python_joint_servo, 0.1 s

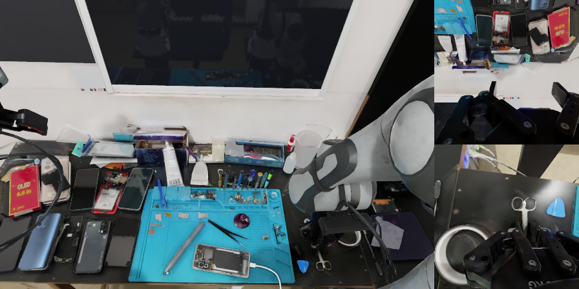R joints -2 6 -4 -158 -9 140 -5, 269 -353 16, -41 -5 -91, -13 99 0, 22. L joints 1 -62 7 -159 5 126 6, 357 358 400, 49 2 -87, 0 100 2, 88. Camera -51 -39 827, 66 -1 -75, 1 -100 2
right.servo_j([-0.043, 0.105, -0.069, -2.761, -0.149, 2.443, -0.092])
right.gripper.move(0.022)
left.servo_j([0.022, -1.087, 0.130, -2.784, 0.092, 2.205, 0.108])
left.gripper.move(0.088)

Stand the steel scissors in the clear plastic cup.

right.servo_j([-0.036, 0.130, -0.067, -2.717, -0.143, 2.377, -0.092])
